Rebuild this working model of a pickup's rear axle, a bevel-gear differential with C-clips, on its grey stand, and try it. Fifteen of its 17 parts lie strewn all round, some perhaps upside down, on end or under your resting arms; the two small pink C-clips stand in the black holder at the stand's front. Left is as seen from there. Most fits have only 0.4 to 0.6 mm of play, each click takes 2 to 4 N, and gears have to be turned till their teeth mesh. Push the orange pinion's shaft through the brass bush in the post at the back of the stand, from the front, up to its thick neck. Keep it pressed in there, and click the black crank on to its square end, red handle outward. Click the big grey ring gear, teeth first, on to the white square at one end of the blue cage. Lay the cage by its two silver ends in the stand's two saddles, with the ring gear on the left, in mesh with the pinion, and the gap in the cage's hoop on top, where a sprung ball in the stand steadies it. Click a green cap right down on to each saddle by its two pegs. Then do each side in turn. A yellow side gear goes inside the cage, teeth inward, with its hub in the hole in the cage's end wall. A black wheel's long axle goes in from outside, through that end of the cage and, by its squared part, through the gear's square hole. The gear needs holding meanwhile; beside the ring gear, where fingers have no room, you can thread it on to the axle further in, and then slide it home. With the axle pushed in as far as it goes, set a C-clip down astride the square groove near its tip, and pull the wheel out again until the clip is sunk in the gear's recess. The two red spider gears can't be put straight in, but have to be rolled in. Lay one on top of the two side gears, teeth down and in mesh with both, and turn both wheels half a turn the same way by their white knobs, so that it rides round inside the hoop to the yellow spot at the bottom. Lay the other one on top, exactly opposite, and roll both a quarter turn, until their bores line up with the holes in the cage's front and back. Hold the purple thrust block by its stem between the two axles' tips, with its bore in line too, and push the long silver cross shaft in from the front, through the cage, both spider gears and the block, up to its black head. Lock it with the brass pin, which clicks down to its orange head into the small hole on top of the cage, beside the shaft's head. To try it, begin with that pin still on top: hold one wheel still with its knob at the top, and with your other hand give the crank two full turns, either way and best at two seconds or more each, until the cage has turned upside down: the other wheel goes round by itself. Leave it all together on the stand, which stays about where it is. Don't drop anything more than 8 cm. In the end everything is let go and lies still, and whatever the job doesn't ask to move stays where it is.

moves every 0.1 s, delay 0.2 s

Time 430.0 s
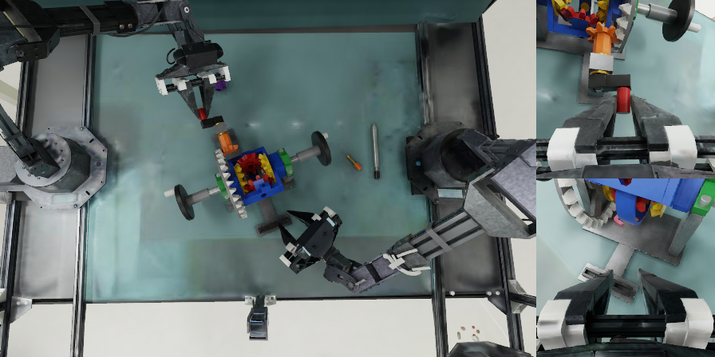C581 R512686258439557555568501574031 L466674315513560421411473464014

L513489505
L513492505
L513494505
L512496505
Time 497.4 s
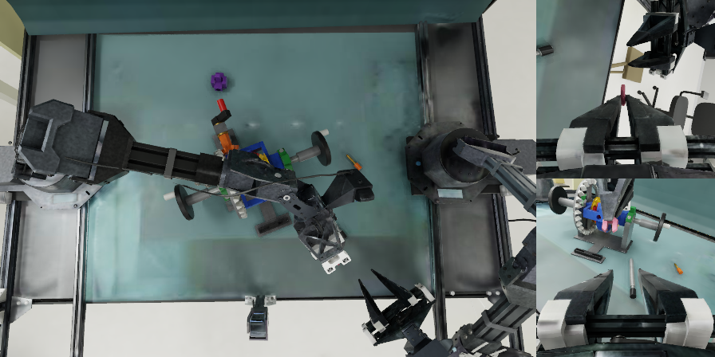C581 R554668229440513579576478561031 L535659238547566441518428433004

R509489519499500478500 L484491522512518499496
R509489520498499478500 L483496521512519499496
R508490521497499478500 L484497521513519499496
R508491521496499479500 L484497521513518499496
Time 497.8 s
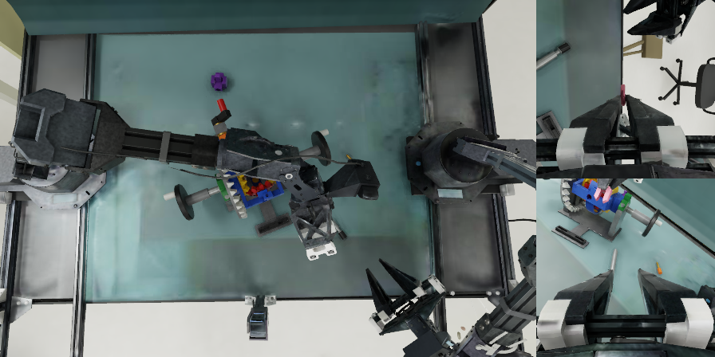C581 R558665236446530579564454561031 L528656246532575443496441419004

R508491521495499479500 L484498521512518499496
R508491521494499479500 L484498521512518499496
R508492521493498478500 L484499522512518499496
R507492520492497479500 L484498522512518499496
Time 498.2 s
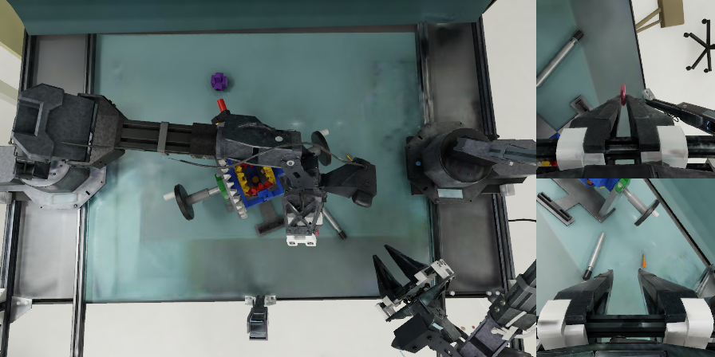C581 R560663242454545577551443564031 L522656252522583448477453415004

R507493521491497480500 L483499521513518499496
R507494521490497481500 L484499522513518499496
R507494521489497482500 L484499521512518499496
R507495521487496482500 L484499522512517499496
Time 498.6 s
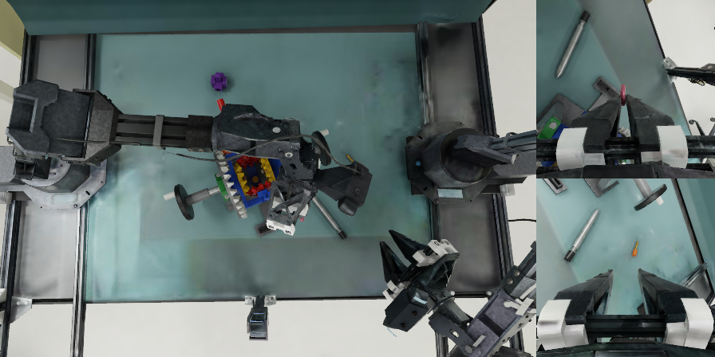C581 R563661249465563570531438571031 L515655260511590458455467417004

R506495521486496482500 L483500523512517499496
R506496521485496484500 L482503523513517500496
R505496521485496485500 L481505522513517501496
R505497521483495487500 L481505521513517501496
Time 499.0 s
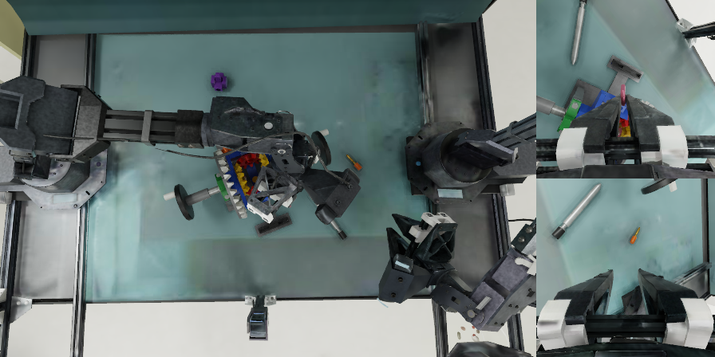C581 R565659257479581555511446583031 L509654268505596473433483428004

R504498521482496488500 L481506520513517501496
R503498522480496490500 L481506520513517501496
R502499523479497491500 L481507519513517501496
R500499523478497495500 L481507518513518501496
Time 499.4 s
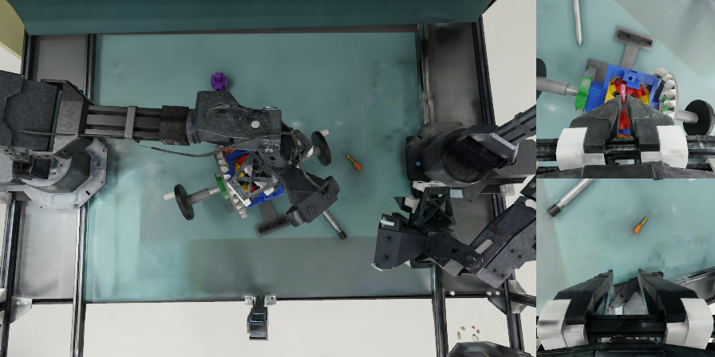C581 R567657265490593535499465594031 L502654276502599488418495443004

R498500523478498498500 L482507516514518501496
R496502525478498501500 L486522511510513501496
R493503527478499504500 L491538506506508502496
R494503516485500504500 L496534501503504502496
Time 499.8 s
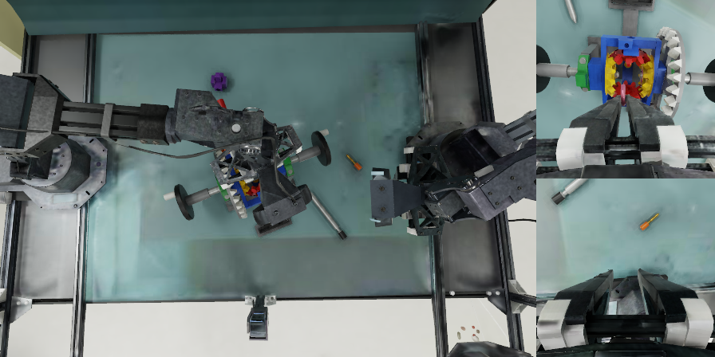C581 R567657274492599512493487599031 L497654282502600501409502459004

R490505517486500507500 L498521498
R487507520485497510500 L499512498
R480509531485499514500 L499509498
R476511533487500516500 L500508497
